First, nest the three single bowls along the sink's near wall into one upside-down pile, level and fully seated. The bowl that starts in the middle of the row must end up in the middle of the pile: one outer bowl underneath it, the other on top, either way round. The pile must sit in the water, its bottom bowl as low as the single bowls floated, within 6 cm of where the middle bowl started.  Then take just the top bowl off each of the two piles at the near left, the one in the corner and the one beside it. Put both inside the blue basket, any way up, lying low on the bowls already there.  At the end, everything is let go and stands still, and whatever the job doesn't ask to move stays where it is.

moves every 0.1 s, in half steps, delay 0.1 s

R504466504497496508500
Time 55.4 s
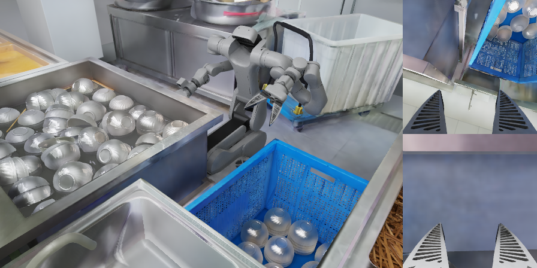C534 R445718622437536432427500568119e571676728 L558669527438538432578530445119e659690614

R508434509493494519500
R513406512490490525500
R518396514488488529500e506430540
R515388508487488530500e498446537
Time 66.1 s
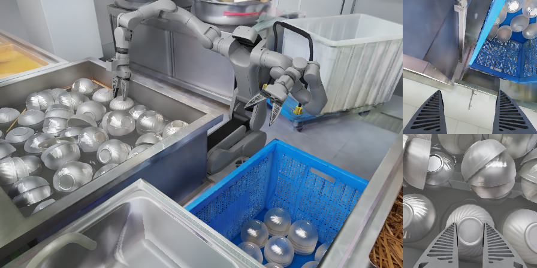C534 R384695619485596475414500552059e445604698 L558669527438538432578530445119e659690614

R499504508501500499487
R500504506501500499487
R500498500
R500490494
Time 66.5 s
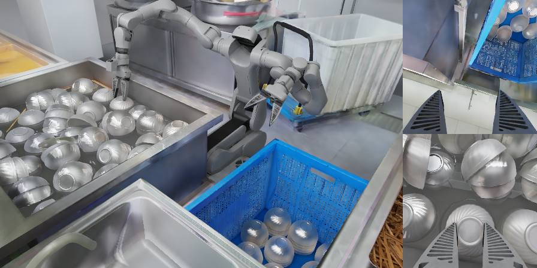C534 R384695620485596475414500552059e445603698 L558669527438538432578530445119e659690614

R502464490
R504442489
R502428490
R498420491
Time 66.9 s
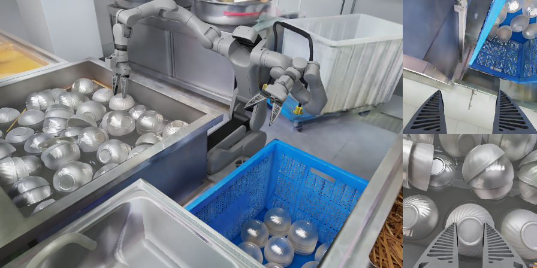C534 R385689619486596477415500552059e445600695 L558669527438538432578530445119e659690614

R498420491
R498422491
R499450493
R499476493
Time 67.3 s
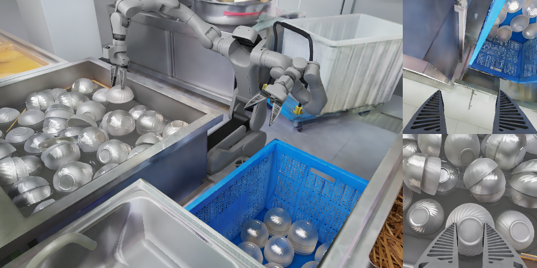C534 R384675619486596477415500552059e447595691 L558669527438538432578530445119e659690614

R500488494
R500488494
R500488494
R499492496
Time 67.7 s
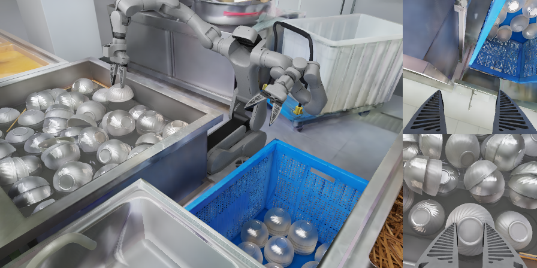C534 R385675619486596476414500552059e448595691 L558669527438538432578530445119e659690614

R497496497
R499496499
hold
hold
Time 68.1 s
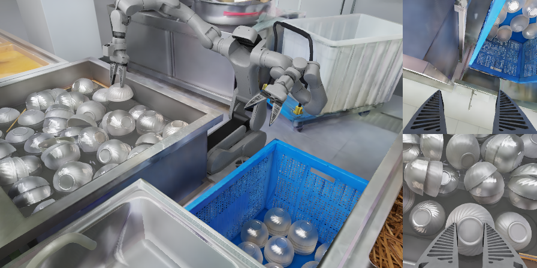C534 R384674618486596476414500552059e448595691 L558669527438538432578530445119e659690614

hold
R476500518500504500490
R451500535499506501490
R461506532
R461510532501506499490
R448510541501508499490
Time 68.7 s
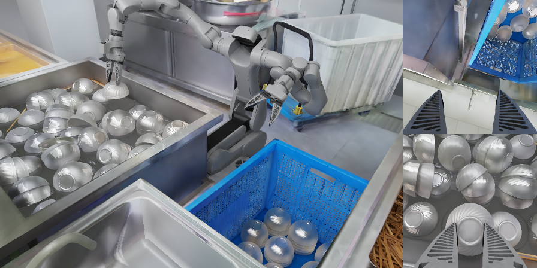C534 R377672623484596475416500554059e447596691 L558669527438538432578530445119e659690614

R439510549500508500490
R461510532
R461508532501504499490
R449508542501506499490
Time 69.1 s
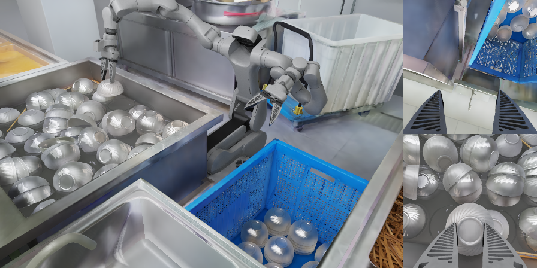C534 R368672630483595475418500557059e446598690 L558669527438538432578530445119e659690614

R439510549501508501490e480538480
R458510534e482536486
R468532531500506497490
R460546536500506497490
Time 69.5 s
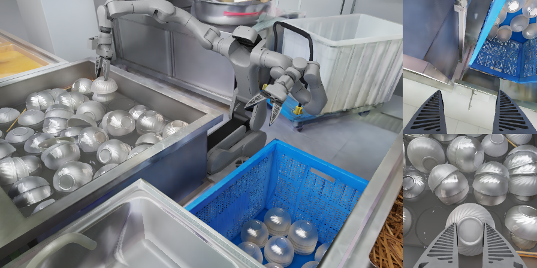C534 R358673638481595476420499561059e443603687 L558669527438538432578530445119e659690614

R467540529
R485550519
R495562512
R503564503
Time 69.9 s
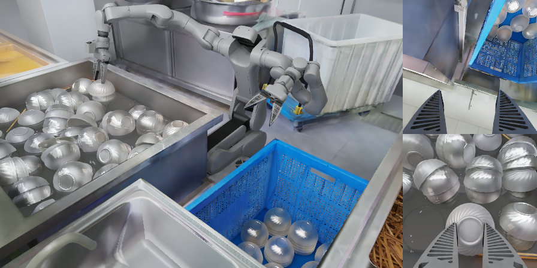C534 R352680642481595477422499562059e441608686 L558669527438538432578530445119e659690614

R503558500
R518540487e496520520
R534526475501496499490e501508523
R548518473
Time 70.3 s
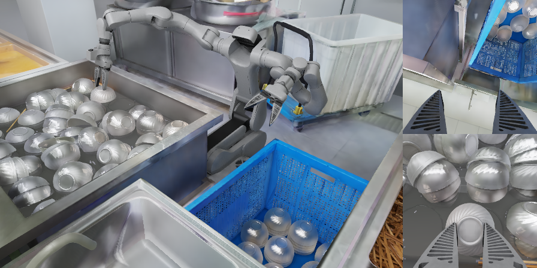C534 R354689640481595477421499562059e440611690 L558669527438538432578530445119e659690614

R552506468499494499490
R555502462499492499490
R555502462499494499490
R555504462500494497490
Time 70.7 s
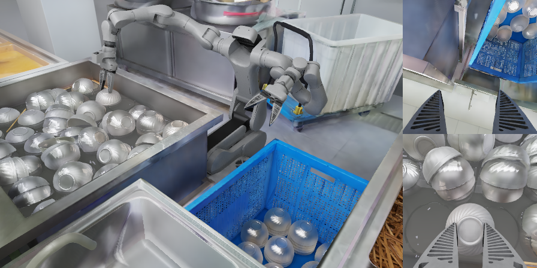C534 R363690633482595477419499558059e441610694 L558669527438538432578530445119e659690614

R553506464500494497490e507482507
R553506464500494497490e509478508
R548500463501494501490
R548502463500494500490
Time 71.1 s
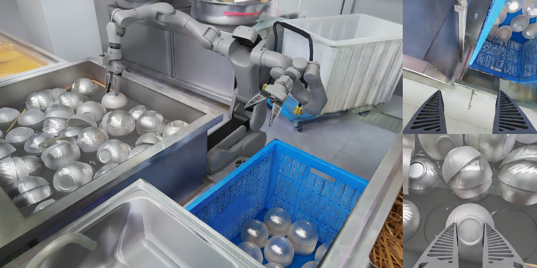C534 R375690624483596476416499555059e443607695 L558669527438538432578530445119e659690614

R549504468500494500490
R537504478e510478502
R525504486e510474499
R507498493501500501526
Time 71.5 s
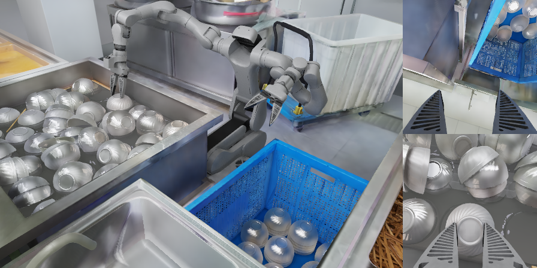C534 R382690619484596475415500553059e443605696 L558669527438538432578530445119e659690614

R503500497500500500526
R501506504501500499517
R501506504
R500508506
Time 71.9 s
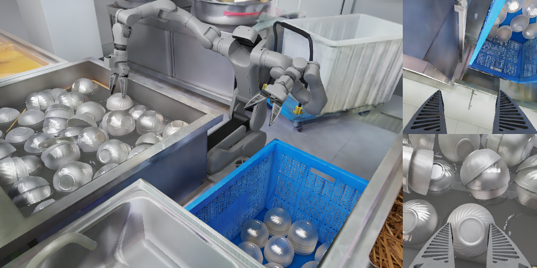C534 R383689617484595475415500552082e444603695 L558669527438538432578530445119e659690614

R500508506
R501506504
R500484503
R500460503
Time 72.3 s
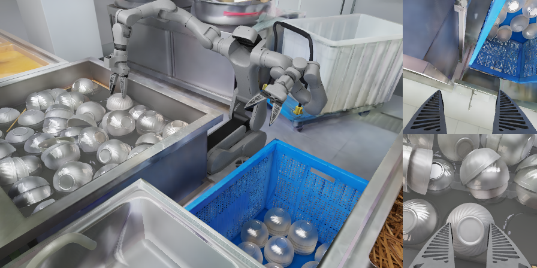C534 R382689618484596475415500552082e444603695 L558669527438538432578530445119e659690614

R500444500
R499436496
R499458496
R500480494e507482496
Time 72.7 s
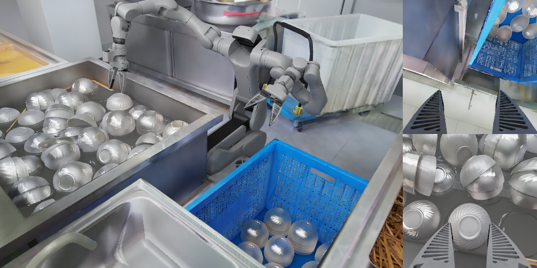C534 R382681619485596476415500553082e445600693 L558669527438538432578530445119e659690614

R502492496e507486499
R500492494
R502494493
R502496496
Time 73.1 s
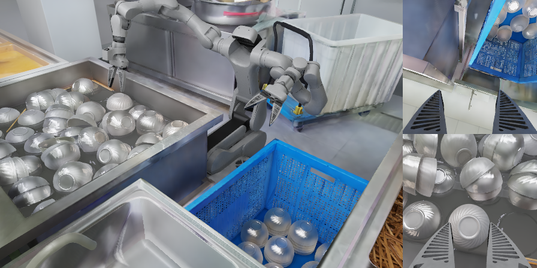C534 R382680619484596476415499553082e446598692 L558669527438538432578530445119e659690614

R502496496
R500496497
hold
hold
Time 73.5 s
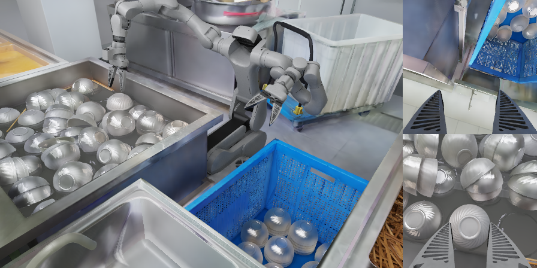C534 R382679618484596476415499553082e446597692 L558669527438538432578530445119e659690614

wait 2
R506500492e500498500
R525500467499494501500e503492495
R547502442499490501500e508482491
R571502421497486503500e512474484
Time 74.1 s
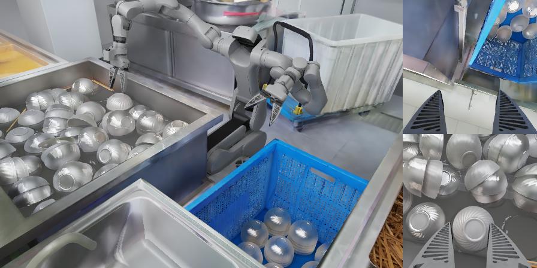C534 R386679613485595474414500551082e447596691 L558669527438538432578530445119e659690614

R584504420500488503500e515470481
R594510428501490501500e517468477
R594514441504492502500e518468478
R586514458504496502500e517472480
